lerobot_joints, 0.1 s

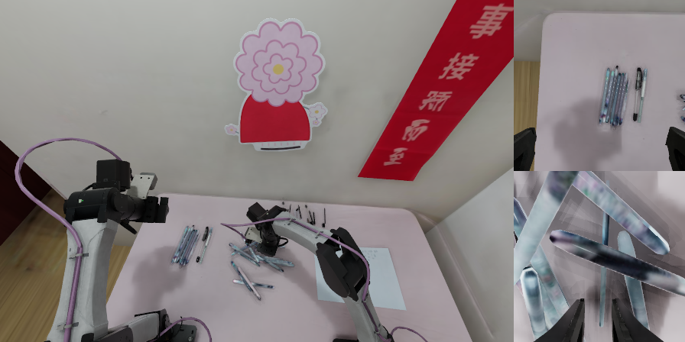R joints 45 131 100 -59 0 -27, 301 -2 21, -1 -1 -100, 96 -29 -1, 18. L joints 14 74 90 -78 5 10, 276 361 312, 48 3 -88, 4 -100 -1, 90. Camera -45 42 896, 65 3 -76, 7 -100 3
{"right_j1.pos": 45.5, "right_j2.pos": 131.5, "right_j3.pos": 99.7, "right_j4.pos": -59.0, "right_j5.pos": -0.1, "right_j6.pos": -27.3, "right_grip.pos": 20, "left_j1.pos": 13.7, "left_j2.pos": 73.9, "left_j3.pos": 90.3, "left_j4.pos": -77.9, "left_j5.pos": 5.1, "left_j6.pos": 10.3, "left_grip.pos": 100}

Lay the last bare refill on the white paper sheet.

{"right_j1.pos": 44.7, "right_j2.pos": 131.4, "right_j3.pos": 99.7, "right_j4.pos": -59.1, "right_j5.pos": -0.5, "right_j6.pos": -27.2, "right_grip.pos": 21, "left_j1.pos": 13.7, "left_j2.pos": 73.9, "left_j3.pos": 90.3, "left_j4.pos": -77.9, "left_j5.pos": 5.1, "left_j6.pos": 10.3, "left_grip.pos": 100}
